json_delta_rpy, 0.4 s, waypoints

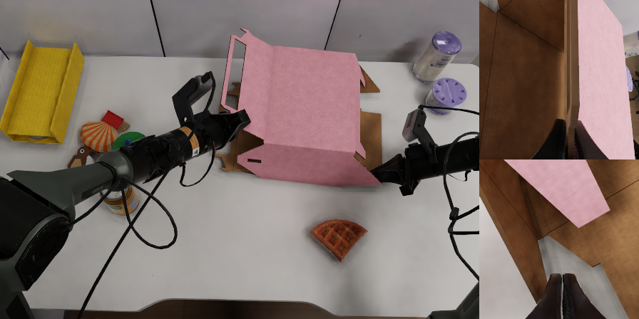R 341 -291 40, 2 77 -63, 80 -40 -46, 0. L 406 -5 155, 58 -68 -45, -7 -59 81, 2. Camera 10 5 863, 40 -1 -91, 0 -100 1

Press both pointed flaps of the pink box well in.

{"right": {"position": {"x": 8.5, "y": -6.9, "z": 1.3}, "rotation": {"roll": -1.6, "pitch": -1.3, "yaw": -1.9}}, "left": {"grip": 0.00}}
